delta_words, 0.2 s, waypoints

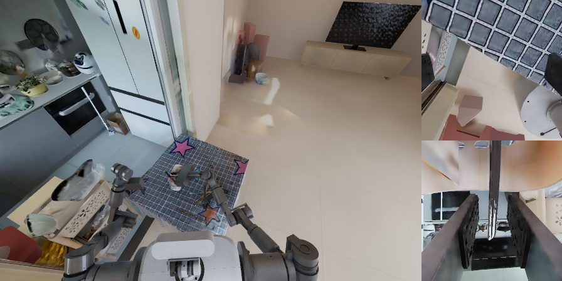R -303 1102 640, -85 46 25, -30 -4 -95, 23. L -524 1096 501, 0 100 0, 100 0 4, 94. Camera 1257, 0 74 67, 100 1 0

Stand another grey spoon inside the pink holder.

R close 1 L right 0 tipaway 0
